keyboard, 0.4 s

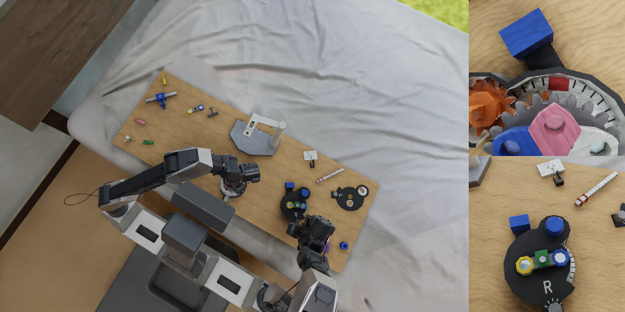R 252 1031 -14, 11 91 40, 96 0 -26, 28. L -2 1149 155, 0 100 1, 62 1 -79, 63. Camera 1229, 0 97 23, 100 0 0

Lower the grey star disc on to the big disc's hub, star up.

R> x1 L> f10 x40
